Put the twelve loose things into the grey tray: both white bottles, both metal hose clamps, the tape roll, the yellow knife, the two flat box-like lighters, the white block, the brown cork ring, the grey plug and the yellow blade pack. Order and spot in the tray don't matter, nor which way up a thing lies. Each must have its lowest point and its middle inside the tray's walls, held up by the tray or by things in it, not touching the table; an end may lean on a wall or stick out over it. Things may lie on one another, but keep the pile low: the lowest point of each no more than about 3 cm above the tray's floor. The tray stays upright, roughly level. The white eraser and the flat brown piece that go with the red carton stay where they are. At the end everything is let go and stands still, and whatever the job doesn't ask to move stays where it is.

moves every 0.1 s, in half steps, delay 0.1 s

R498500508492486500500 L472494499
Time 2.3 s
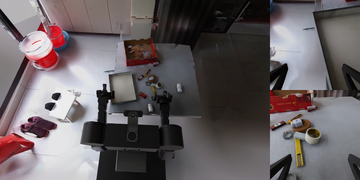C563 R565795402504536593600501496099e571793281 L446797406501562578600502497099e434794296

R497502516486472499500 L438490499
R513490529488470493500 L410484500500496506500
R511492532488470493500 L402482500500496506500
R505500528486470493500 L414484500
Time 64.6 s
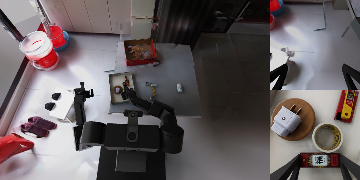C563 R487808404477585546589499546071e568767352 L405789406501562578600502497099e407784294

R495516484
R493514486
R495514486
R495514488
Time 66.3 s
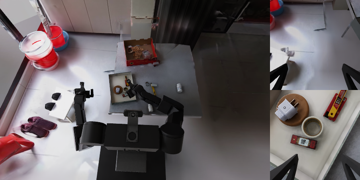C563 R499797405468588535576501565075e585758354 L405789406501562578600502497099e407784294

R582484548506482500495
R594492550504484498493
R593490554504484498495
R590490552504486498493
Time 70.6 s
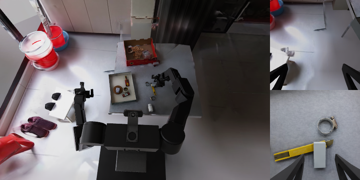C563 R550805426449586501500499600054e592727367 L405789406501562578600502497099e407784294

R508520498
R502512504
R502512500
R502512498
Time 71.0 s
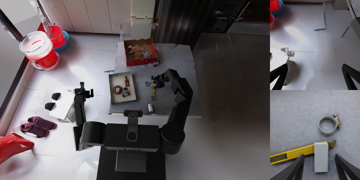C563 R550808426450586500500499600054e590727368 L405789406501562578600502497099e407784294

R502512498
R502512496
R500508496
R500506498
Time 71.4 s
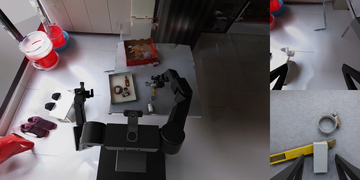C563 R551809426450586501500499600054e590727368 L405789406501562578600502497099e407784294

R500506498
R500508496
R500506498
hold
R500502500500500500460
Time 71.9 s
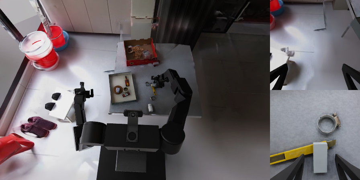C563 R550809427450587501500499600054e589727368 L405789406501562578600502497099e407784294

R502502498500500500460
R502502498498500500462
R500500498498500500479
R502502500500500498479
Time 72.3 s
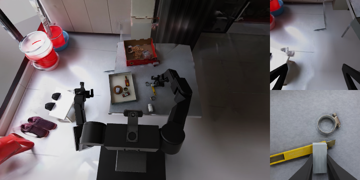C563 R550809427450586501500499600022e589727368 L405789406501562578600502497099e407784294

R502500500500500500479
R502480498
R502462498
R484430493
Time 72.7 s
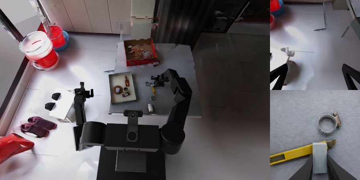C563 R551809426452587499500501600022e590727368 L405789406501562578600502497099e407784294

R463404490
R468430493506496508490
R484472499506494506490
R494490502
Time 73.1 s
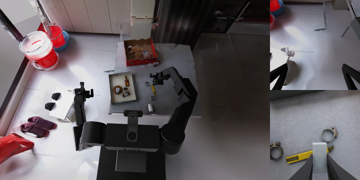C563 R546797424451587500500500600022e597726364 L405789406501562578600502497099e407784294

R500492504
R500492502
R500492504
R500492504
R500494502
hold
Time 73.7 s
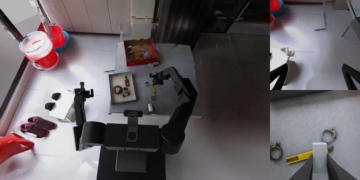C563 R546796424450587500500500600022e597726364 L405789406501562578600502497099e407784294

hold
hold
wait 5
R480488491500516500490
R459478482500532500490
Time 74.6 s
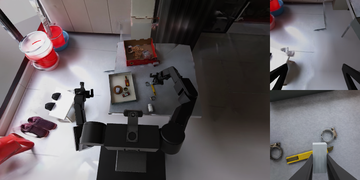C563 R545795425450587503504499600022e598726363 L405789406501562578600502497099e407784294

R448490460500528498490
R438496451498526502490
R428492453500524504490
R428490457500524504490
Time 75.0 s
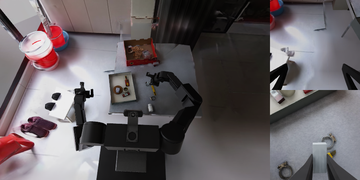C563 R537792422454587516532499595022e605732356 L405789406501562578600502497099e407784294

R432496457500526502490
R432500457500528502490
R428500457500526504490
R424500457500526504490
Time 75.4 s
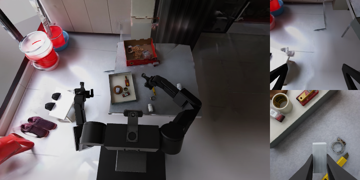C563 R528791416461588528556499583022e606740353 L405789406501562578600502497099e407784294

R418498460500526504490e456564496
R418498458500526504490e446566498
R420498460500528506490
R422498461500528506490
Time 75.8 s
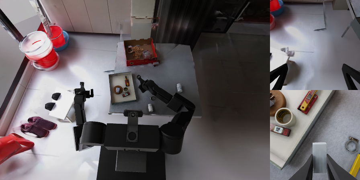C563 R517791411469587538576498565022e598750352 L405789406501562578600502497099e407784294

R422500461500528504490
R422504457500528502490
R422512454498526502490
R422516456496526502490
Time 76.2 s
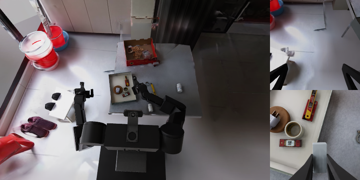C563 R507790407480586546591499542022e585758354 L405789406501562578600502497099e407784294

R430532461498526500490e415516518
R436542467498520500490e423510516
R465538482498510494490
R484534495500506496490
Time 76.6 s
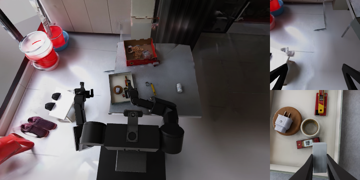C563 R495794400486587548597501525022e570762357 L405789406501562578600502497099e407784294

R494538498
R494544490e490510494
R492538490496502498490e488504499
R492526494
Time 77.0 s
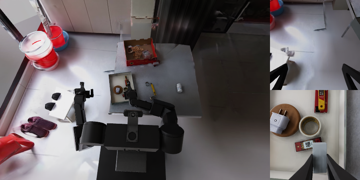C563 R494800400488587549598501522022e568764356 L405789406501562578600502497099e407784294

R492522496
R490522494
R492526492
R492522492
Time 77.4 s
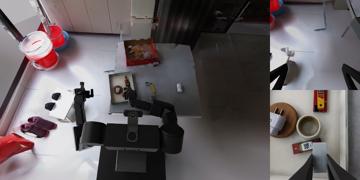C563 R494802400489586549598500522022e568764355 L405789406501562578600502497099e407784294

R492518492
R490516494
R490514492498498500515
R492512492498500500515e494498502
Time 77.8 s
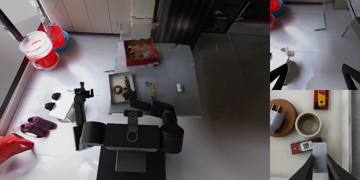C563 R494804400489586549598500522023e567765354 L405789406501562578600502497099e407784294

R494508496500500500513e494496504
R494502498
R494502496
R494502498
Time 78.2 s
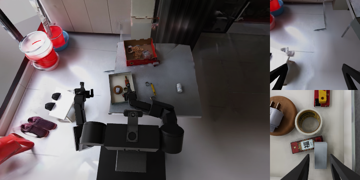C563 R494806399488587548598501521035e567766354 L405789406501562578600502497099e407784294

R494502500
R496500500
hold
hold
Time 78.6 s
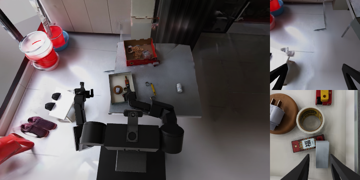C563 R493806399489587548598501522035e567765355 L405789406501562578600502497099e407784294

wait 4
R508468506
R518438509
R539430522502498500500
R559450523498498500500
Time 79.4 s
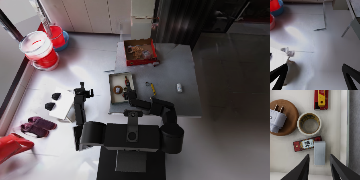C563 R495799400489587548598500522035e569762357 L405789406501562578600502497099e407784294

R577482519494500500500
R577490523494502500500e572472495
R573494521e566470495
R571490525500500498500
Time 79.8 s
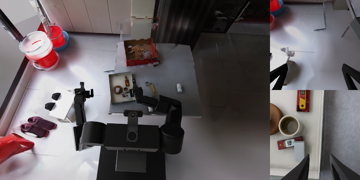C563 R508797404490590543597500523035e580756358 L405789406501562578600502497099e407784294

R571500515494498500505
R575500519494502500505
R581500522494504500505
R579504522494502500500
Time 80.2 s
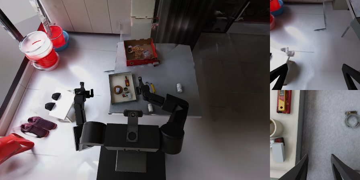C563 R520797407490591540597500525040e591751356 L405789406501562578600502497099e407784294

R581502524496504498500
R585504526494506498500
R583504526494504498505
R585500530496504498505
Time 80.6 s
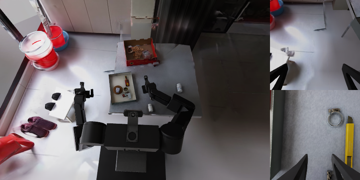C563 R533798410489593535596501527043e600748352 L405789406501562578600502497099e407784294

R581514528496504498500
R573526525498506498500
R551522514496506498500
R528528505496504500500
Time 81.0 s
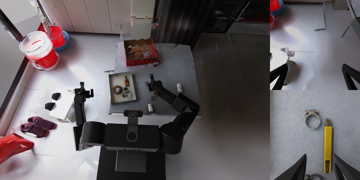C563 R545801416491594534596500527046e605746349 L405789406501562578600502497099e407784294

R514532501
R514538495
R510538490
R506532492
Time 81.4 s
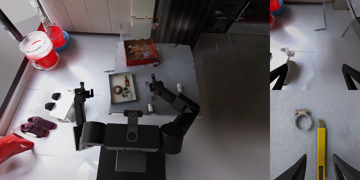C563 R548805417492594534596499526046e606747348 L405789406501562578600502497099e407784294

R500524494
R498524492
R500524490
R502524490
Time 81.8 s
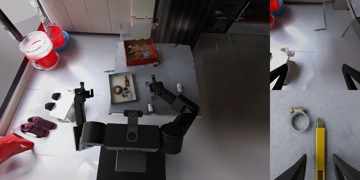C563 R548809418492594534597499526046e605748348 L405789406501562578600502497099e407784294

R502522490
R500518490
R498518490
R498514490
